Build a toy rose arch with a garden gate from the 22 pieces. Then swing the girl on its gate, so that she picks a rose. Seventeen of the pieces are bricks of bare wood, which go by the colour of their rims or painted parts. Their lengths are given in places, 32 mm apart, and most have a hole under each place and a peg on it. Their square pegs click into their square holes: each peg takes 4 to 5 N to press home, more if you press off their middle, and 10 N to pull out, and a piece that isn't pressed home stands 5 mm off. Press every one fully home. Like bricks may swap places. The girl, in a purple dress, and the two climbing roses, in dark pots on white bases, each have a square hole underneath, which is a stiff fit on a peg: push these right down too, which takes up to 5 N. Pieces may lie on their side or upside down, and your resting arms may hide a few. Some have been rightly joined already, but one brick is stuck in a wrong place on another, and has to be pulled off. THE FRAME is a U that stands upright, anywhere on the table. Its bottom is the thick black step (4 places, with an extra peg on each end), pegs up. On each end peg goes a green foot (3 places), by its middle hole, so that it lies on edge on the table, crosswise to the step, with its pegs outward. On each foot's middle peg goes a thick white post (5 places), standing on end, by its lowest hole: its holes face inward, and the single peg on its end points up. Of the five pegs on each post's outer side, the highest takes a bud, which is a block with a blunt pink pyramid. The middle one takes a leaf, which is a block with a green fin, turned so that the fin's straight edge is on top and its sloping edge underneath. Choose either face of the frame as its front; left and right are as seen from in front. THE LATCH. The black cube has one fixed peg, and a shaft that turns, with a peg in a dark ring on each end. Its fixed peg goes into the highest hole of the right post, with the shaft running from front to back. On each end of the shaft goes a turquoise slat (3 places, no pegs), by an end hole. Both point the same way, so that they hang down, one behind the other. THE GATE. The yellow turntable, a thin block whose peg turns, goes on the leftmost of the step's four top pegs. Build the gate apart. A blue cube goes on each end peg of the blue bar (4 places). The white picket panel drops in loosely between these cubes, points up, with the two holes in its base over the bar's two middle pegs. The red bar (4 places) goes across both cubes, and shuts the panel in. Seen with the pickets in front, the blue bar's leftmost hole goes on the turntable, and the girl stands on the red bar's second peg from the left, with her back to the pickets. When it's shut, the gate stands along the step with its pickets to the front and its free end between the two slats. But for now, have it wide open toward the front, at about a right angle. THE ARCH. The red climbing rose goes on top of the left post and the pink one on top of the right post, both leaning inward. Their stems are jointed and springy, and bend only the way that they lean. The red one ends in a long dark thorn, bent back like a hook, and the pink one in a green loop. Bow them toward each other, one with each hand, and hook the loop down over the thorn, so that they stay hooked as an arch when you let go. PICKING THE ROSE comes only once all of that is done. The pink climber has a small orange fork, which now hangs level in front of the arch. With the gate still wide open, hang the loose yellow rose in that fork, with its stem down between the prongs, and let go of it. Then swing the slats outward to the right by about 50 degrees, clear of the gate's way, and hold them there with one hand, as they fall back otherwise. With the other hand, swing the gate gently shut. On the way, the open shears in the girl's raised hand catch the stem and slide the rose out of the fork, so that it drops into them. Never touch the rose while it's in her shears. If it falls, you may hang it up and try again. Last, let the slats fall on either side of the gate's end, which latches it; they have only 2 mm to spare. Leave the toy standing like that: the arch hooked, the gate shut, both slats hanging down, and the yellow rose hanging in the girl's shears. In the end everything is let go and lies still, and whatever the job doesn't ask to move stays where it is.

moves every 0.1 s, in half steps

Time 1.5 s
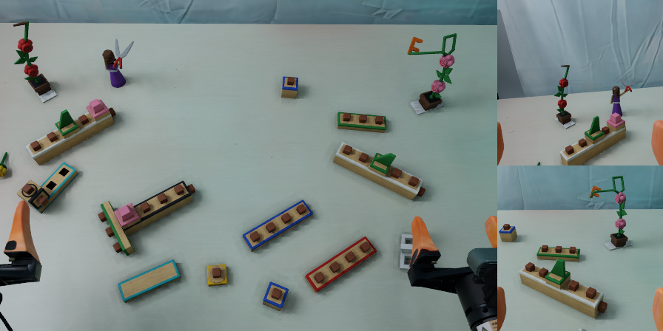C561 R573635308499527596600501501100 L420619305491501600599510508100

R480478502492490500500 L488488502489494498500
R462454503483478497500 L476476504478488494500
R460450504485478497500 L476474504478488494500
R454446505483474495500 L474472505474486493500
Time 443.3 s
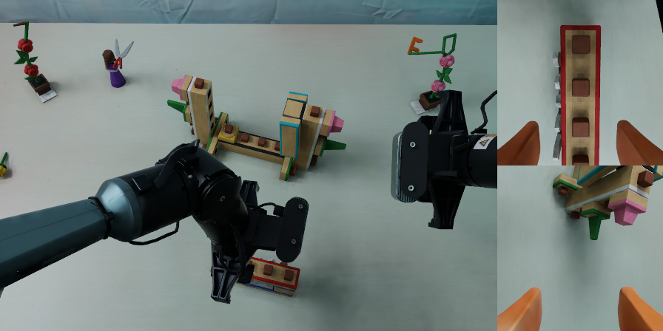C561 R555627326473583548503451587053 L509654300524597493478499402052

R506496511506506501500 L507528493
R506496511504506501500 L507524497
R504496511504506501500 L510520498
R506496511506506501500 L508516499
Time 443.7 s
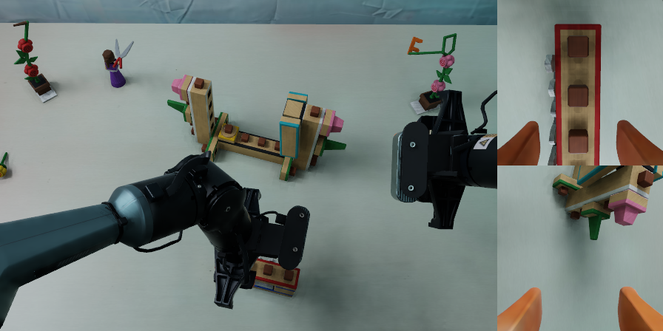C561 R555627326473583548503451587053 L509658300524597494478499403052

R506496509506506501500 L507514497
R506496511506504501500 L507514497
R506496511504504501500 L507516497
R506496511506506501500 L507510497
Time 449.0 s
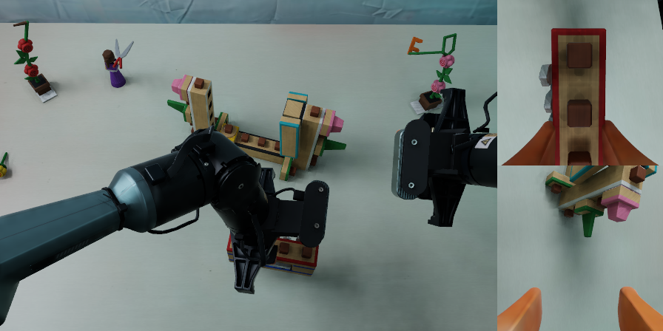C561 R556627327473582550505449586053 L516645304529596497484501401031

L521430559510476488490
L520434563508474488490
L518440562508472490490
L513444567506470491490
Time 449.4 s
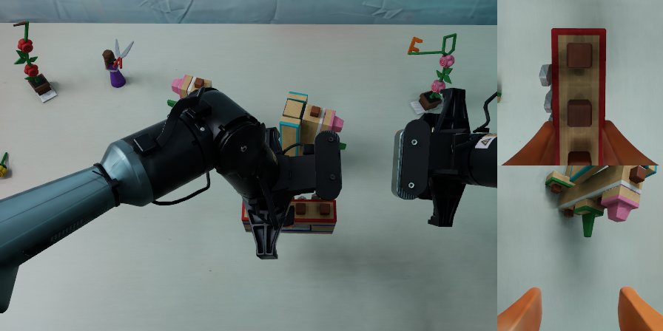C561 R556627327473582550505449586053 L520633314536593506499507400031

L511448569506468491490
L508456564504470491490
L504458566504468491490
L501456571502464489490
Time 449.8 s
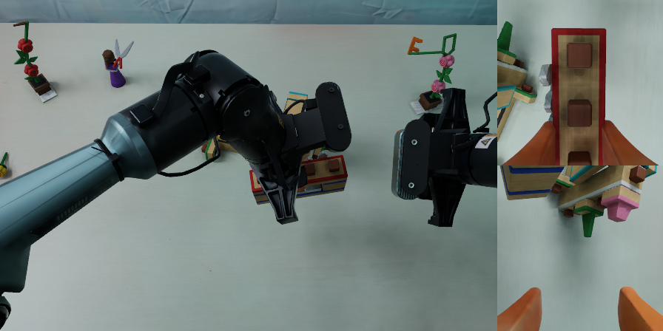C561 R556627327473582550505449586053 L522625324540591514517508402031

L499466557502470491490
L494466562502466491490
L493464569502462489490
L488464578502456487490
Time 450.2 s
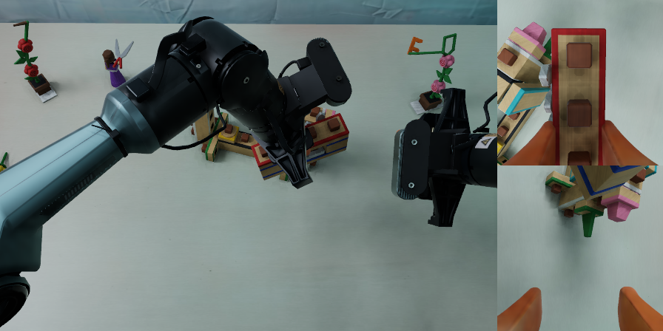C561 R556627327473582550505449586053 L522619334541588522536507407031

L481466581500454488490
R495498517502506512500 L474476578498454490490
R492496532505512526500 L472484577498454490490
R471490550512514532506 L468494569497454493490
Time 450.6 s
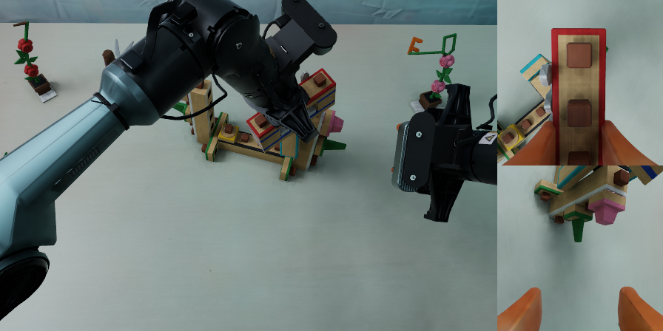C561 R555626330469578554513447584054 L518616346539587531559502419031

R452488560517512534506 L465500564495456493490
R456492549513508526500 L472500548497466494490
R448494547515508524513 L471506542497470496490
R438496546514508522513 L469510540495470497490
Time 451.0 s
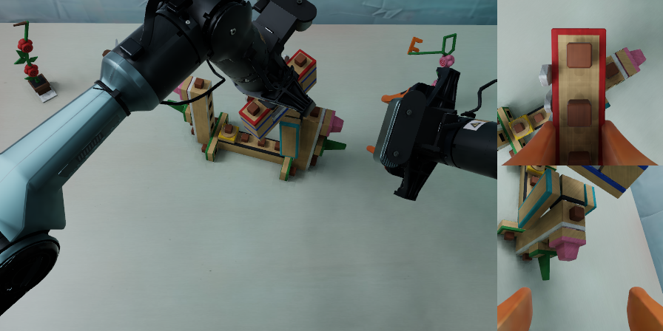C561 R547623339461567564527442577068 L514617353535587535574497432031

R436498547514510522506 L469512539495470497490
R430506540514514520514 L462522538494468499490
R423514535512516518514 L457530533492468501490
R426518528509518517507 L459532528491470504490
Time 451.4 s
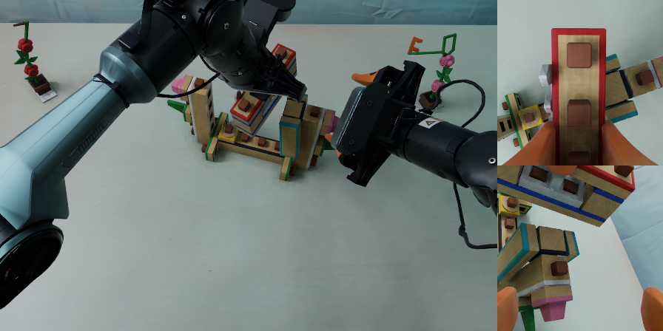C561 R535623345459556572539439569085 L508620358530589536584494446031

R428528516507520515513 L451548520487472507490
R428536506505522513513 L445560512483470509490
R439538499504520509506 L451558507485474509490
R443544488503520507500 L451558499486478511490
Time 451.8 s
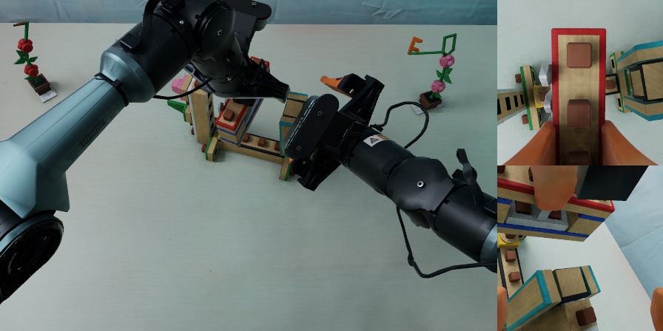C561 R523627346463550578550440562097 L501629358521593531591493460031

R443548478505520503500 L451562491484482513490
R448548475504520501500 L455558488486484513490
R451550469509518502500 L461546487488488512490
R452550462511516502500 L467538488490492512490
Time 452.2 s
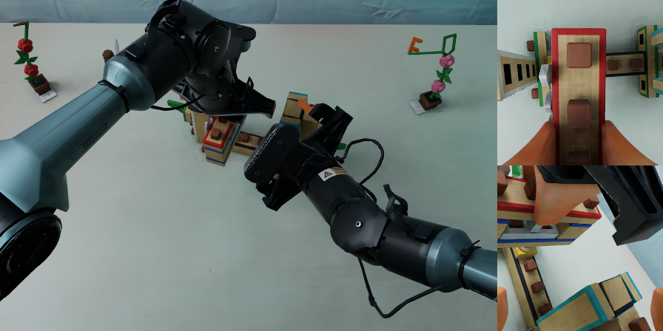C561 R514635341471547584557439554097 L495638355513596524595495468031

R454548462513514504500 L471530487492496510490
R464534472511508502500 L476524492495496507490
R472532481507504503500 L481520497497498507490
R477532488505502505500 L486512503
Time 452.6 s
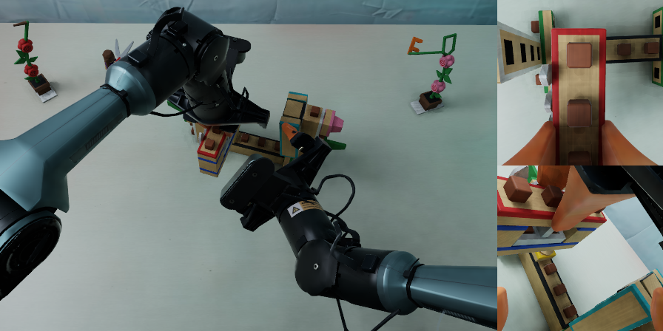C561 R509641336475542587561437548097 L493642353510598520595497470031

R477534488505500505500 L491510506
R477532488505498503500 L491512506
R478524490504496501500 L491512508
R480520492504496501500 L491510508
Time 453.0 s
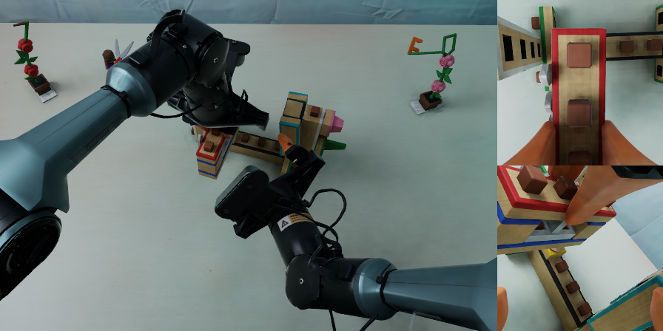C561 R507645335476540588564438546097 L492643353509598519595497470031

R480518492504496501500 L494510509
R482520491504496501500 L494510509
R482520491504494499500 L494508509
R482518493502494500500 L494508509
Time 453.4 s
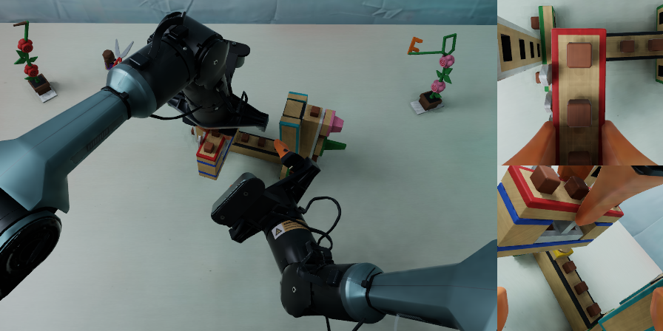C561 R506648335475539589565439545097 L492644353509598519595497470031

R485512495502494500500 L494508509
R487508494 L494508509
R489504496 L494506509
R489504496502496498500 L494506509
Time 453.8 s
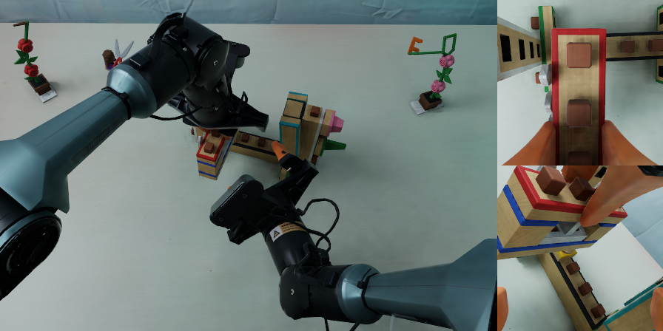C561 R505648334475539589566439545097 L492644353509598519595497470031

R489506496501496496500 L494506509
R489506496501494496500 L493506507
R491504496501496496500 L493506507
R491504496 L494506509
R489506496502496498500 L494504509
R491506498 L494502509
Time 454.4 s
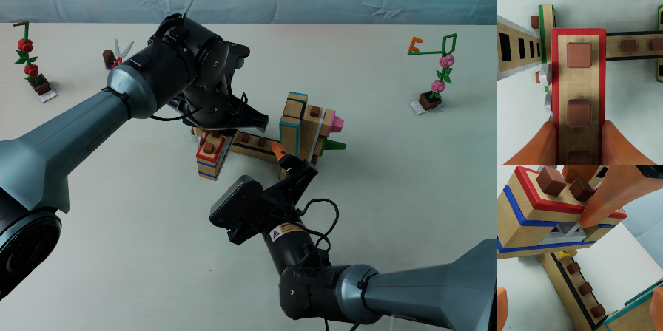C561 R505648334475539589565439545097 L492644353509598519595497470031

R491504498 L494504509
R491504498 L494504509
R491504498 L494504509
R491504498 L494504509
R491504496 L494504509
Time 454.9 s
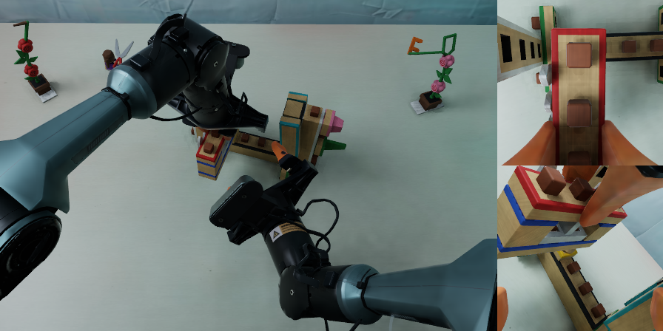C561 R505648334475539589565439545097 L492644353509598519595498470031

R489504496 L495502507
R491504498 L495502505
R491502498
R491502498
R491502498
R494502499
R494502499
R491502498
R491502498
R491502498
R494502499 L501500504504500499490
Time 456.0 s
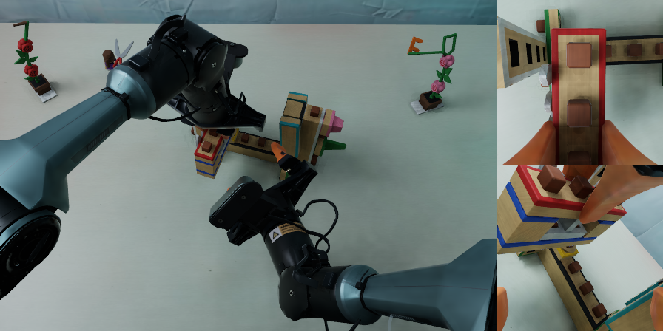C561 R505649334475539589565439545097 L491645354508598520595498470031

R494502499 L499502506506498499490
R492502500 L501504506
R491502498 L503504504
R491502498
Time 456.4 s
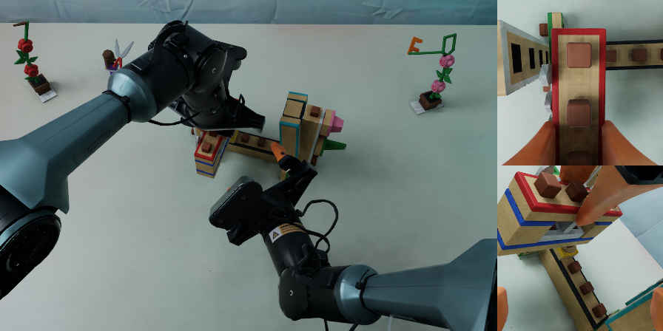C561 R505649334475539589565439545097 L491646355508597522596499471031

R491502498
R491502498 L502496498
R491502498 L502494498
R494500499 L502494498
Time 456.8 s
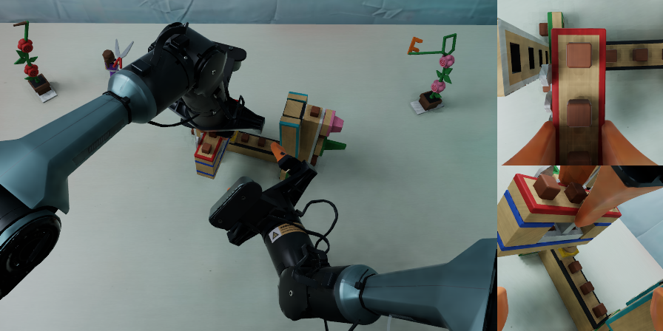C561 R505649334475539589565439545097 L491647355508597522596499471031

R494500499 L502494500
R494500499 L502494500
R494500499 L502492500
R494500499 L502492500
R494500499 L502492500
R496500499 L502492500
L502492500
L502494500
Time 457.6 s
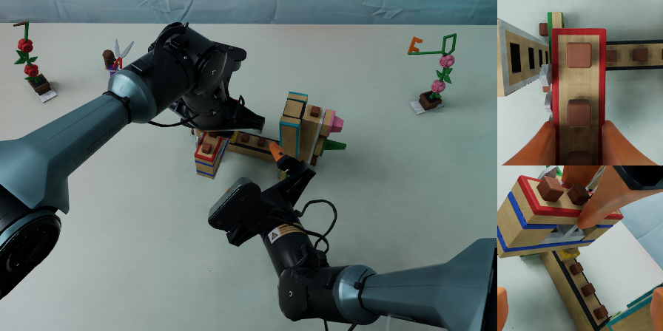C561 R504649334474538589564438546097 L491647355508597522596499471031

L502494500
L502494500
L502494500
L502494500
L502494500
L502496500
L502496500
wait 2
L502502500
L504506499
L500508500
L496512503
